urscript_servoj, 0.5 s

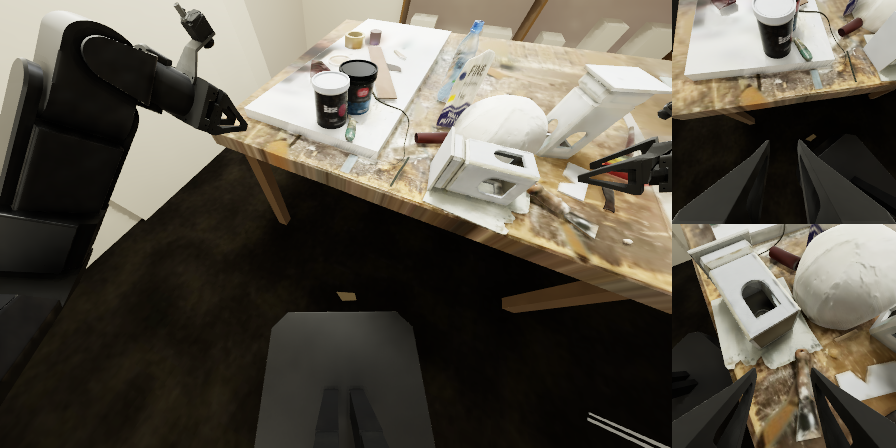R joints -36 88 48 -79 -80 45 33, 504 -509 137, 53 39 -75, 59 -81 -1, 61. L joints 43 -45 -25 114 63 7 -85, 568 216 207, 53 -38 -76, -58 -81 1, 32. Torso joints 127. Base. Camera 216 26 418, 51 0 -86, -1 -100 0
servoj([-0.6369, 1.5424, 0.8388, -1.3745, -1.3925, 0.7875, 0.5684]) # right
rq_move(100) # right
servoj([0.7504, -0.7824, -0.4394, 1.9976, 1.1061, 0.1229, -1.4789]) # left
rq_move(174) # left
set_torso([0.127])
set_base([0.000, 0.000, 0.0000])

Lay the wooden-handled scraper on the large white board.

servoj([-0.6137, 1.5228, 0.8635, -1.1744, -1.2545, 0.9759, 0.4096]) # right
rq_move(98) # right
rq_move(172) # left
set_base([0.000, 0.000, 0.0003])
